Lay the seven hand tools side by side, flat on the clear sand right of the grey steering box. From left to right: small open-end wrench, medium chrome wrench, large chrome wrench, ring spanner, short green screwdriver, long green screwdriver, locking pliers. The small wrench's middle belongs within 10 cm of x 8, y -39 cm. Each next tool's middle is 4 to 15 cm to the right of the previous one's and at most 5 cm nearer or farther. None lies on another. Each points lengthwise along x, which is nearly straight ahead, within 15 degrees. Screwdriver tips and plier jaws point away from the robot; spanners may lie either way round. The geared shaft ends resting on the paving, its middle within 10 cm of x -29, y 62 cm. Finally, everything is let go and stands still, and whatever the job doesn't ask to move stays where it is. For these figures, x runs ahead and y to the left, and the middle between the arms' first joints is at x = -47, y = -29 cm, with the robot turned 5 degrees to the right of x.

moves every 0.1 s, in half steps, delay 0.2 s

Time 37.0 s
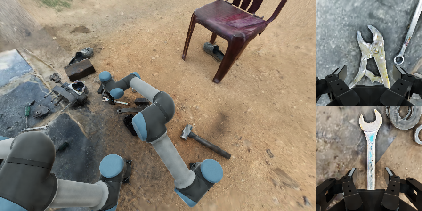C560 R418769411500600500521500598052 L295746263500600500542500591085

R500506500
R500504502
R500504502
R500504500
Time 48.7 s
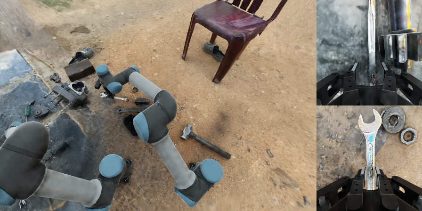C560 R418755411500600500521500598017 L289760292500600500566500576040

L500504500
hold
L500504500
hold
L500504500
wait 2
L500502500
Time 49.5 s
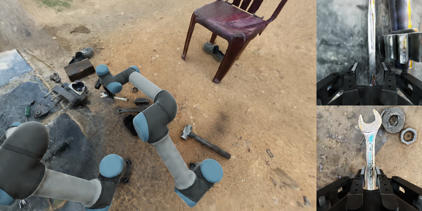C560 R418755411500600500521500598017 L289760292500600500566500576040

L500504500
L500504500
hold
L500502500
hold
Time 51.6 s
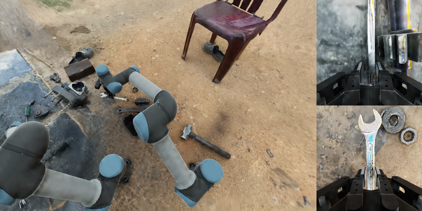C560 R418755411500600500521500598017 L289760292501600500566500575024

L498500500500500500493
L498500500500500500482
L498500500500500500487
L500500500500500500488
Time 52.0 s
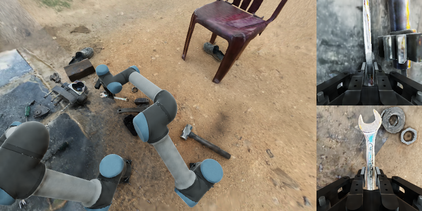C560 R418755411500600500521500598017 L289759293500600500566500575013

L500500500500500500488
L500494500
L500488500
L500470500
L498454500
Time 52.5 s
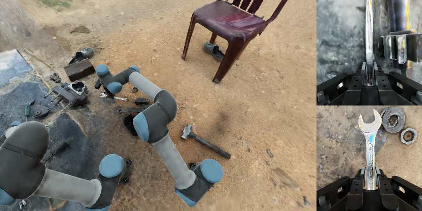C560 R418755411500600500521500598017 L289759293500600500566500575012

L498438500
L498432500
L500442500
L498454500
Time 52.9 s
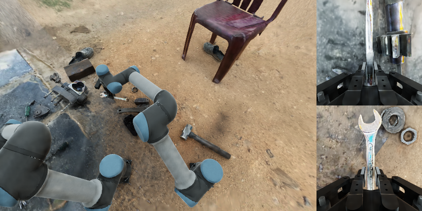C560 R418755411500600500521500598017 L289752293501600500566500575012

L498476500
L498486500
L500494500
L500494500
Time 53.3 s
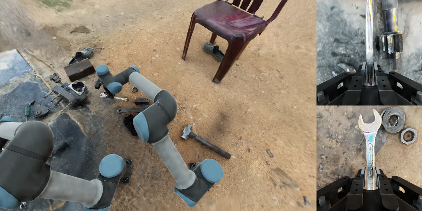C560 R418755411500600500521500598017 L289745293501600500566500575012

hold
hold
hold
hold
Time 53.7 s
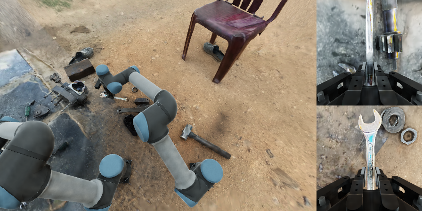C560 R418755411500600500521500598017 L289744293500600500566500575012

R502478500 L511486511
R504456502 L521470523
R520416509 L540448542
R533390516 L553436553
R568372529500506500490 L563428563500502500490
R592372537500510500490 L567430565500504500490
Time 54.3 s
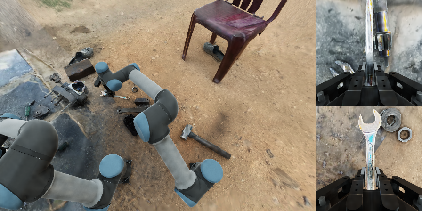C560 R421745412501600499521500598017 L294736298500600500566500575012

R626398544502526502490 L569434567500506500490
R640426543502538502490 L571438569500506500490
R656462538502552502490 L573442568500506500490
R660474536502558500490 L576446570500508500490
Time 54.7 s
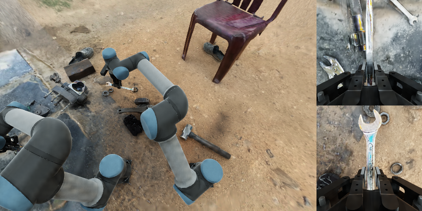C560 R441728420501600499535500594017 L306724310500600500568500574012

R663488524502564500490 L580452570500508498490
R663486520502566500490 L582454570500508498490
R665488510502568502490 L584458570500508498490
R666488504502570502490 L586462570500508500490
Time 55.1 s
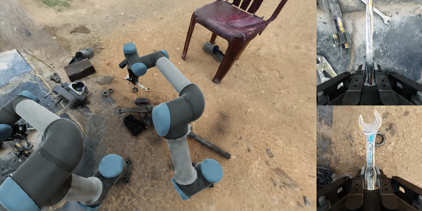C560 R467726425501600499563500577017 L318715321500600500571500571012

R666496494502568502490 L588468570500510500490
R664504488500566500490 L590470570500510500490
R657526478502560500490 L591474568500510500490
R653542474502556500490 L593476567498508500490
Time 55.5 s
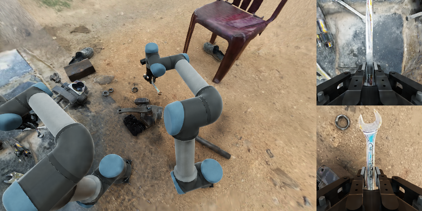C560 R497727425500600499590500544017 L333708333500600500574500567012

R641568469502546500490 L595482565498510500490
R633580467500538500490 L595484565498510498490
R608600467502520500490 L597490563500510498490
R593608469502508500490 L599490563500510500490
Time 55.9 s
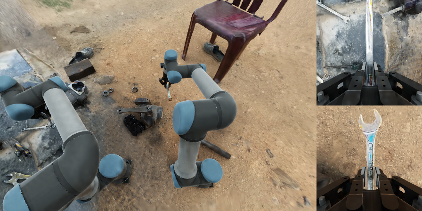C560 R527739420500600499600500509017 L352702347500600500579500562012

R561608479 L601494561500512500490
R543600486 L601494561500512500490
R520580493 L601498557500510498490
R510564494 L603498557500510500490
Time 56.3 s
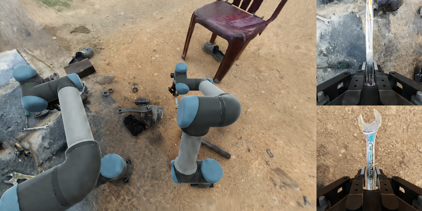C560 R540758416500600500600500506017 L370700358500600500583500556012

R502542496 L605500555498512500490
R502530498 L607500555498512500490
R502518500 L607502551498512498490
R500516498 L607502549500512500490
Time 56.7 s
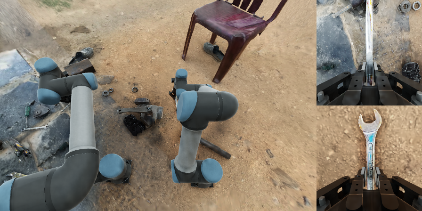C560 R541767415500600500600500506017 L386699367500600500586500551012

R500510498 L606504547500512500490
R500506498 L608504545500512500490
R500500498500500500519 L608504545498510500490
R500498498500500500519 L610504545498512500490
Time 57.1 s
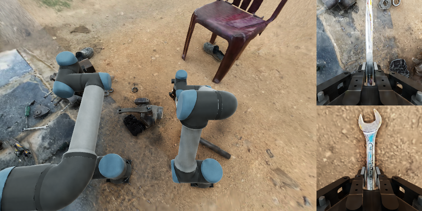C560 R541769415500600500600500506017 L407699377500600501590500544012

R500496498500500500519 L610504543498512500490
R500492500500500500511 L610504541500512500490
R500472500 L612504540500510500490
R500452500 L612502539500510500490
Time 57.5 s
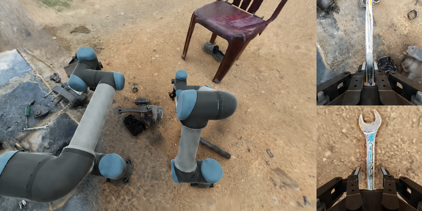C560 R541769415500600499600500506036 L424699383500600500592500538012

R504414500 L614502536500512500490
R508390500 L614502534500512500490
R534366492 L616504534500512500490
R555360485502504500500 L616504532498510500490
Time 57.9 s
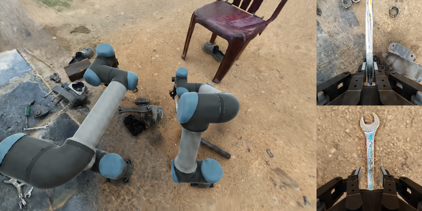C560 R541760415500600499600500506036 L444699390500600500595500532012

R593376471502512500500 L618504528498510500490
R614394466502518500500 L615504526498510500490
R634418457500522500500 L617504524500512500490
R638426455500524500500 L617504524500512500490
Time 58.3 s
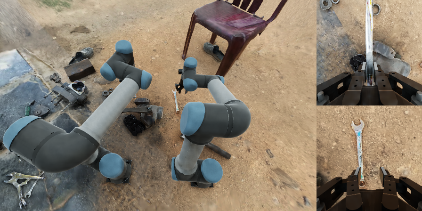C560 R553738411500600499600500502036 L464699395500600500597500526012

R640436451500528500500 L619508522500510500490
R640438449502530500500 L617514520500508500490
R639444443500532500500 L617524518500508500490
R639448437500532500500 L617530516500510500490
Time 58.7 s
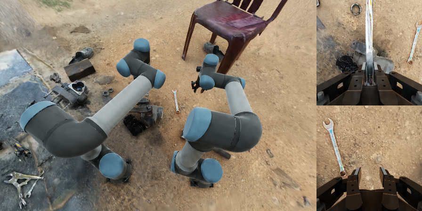C560 R578726403500600499599500486036 L485700399500600500598500520012

R637454429500534500500 L615538514498510500490
R634456423502536500500 L613542510498510500490
R630464415500536500500 L609550509500508500490
R630470411500536500500 L608556507500508500490
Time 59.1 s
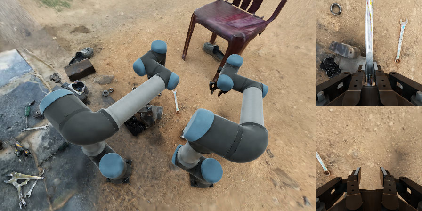C560 R603717392500600500594500465036 L505704401500600500599500514012

R627478406500536500500 L604564507500506500490
R625480404500536500500 L602568505498506500490
R621486398500536500500 L596576503500506500490
R619488396500534500500 L592580503500506500490
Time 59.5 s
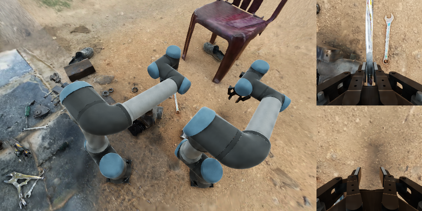C560 R630712374500600500582500442036 L526715403500600500600500509012

R615492392500532500500 L584588502500506500490
R613494390500530500500 L580594500
R613496388500528500500 L572602498
R615496388500528498500 L566604499
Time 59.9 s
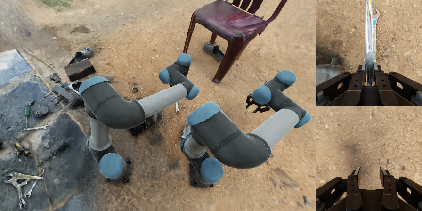C560 R649711358499600499570500428036 L539727403501600500600499506012

R607496397500522500500 L556610497
R601498405500520500500 L548614496
R584498422500512500500 L534614496
R573498434500510500500 L524612497
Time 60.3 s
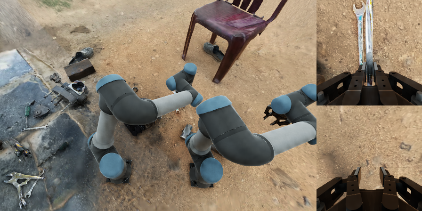C560 R671711336499600500556500417036 L551747404501600500600499506012

R550498453 L512592495
R538498464 L508576494
R517500483 L502552494
R510498494 L502542496
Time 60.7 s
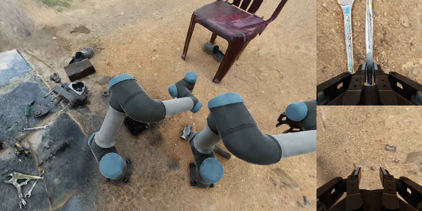C560 R681711327499600499553500415036 L554762404501600501600499506012

L500530496
L500524496
L498518496
L500514496
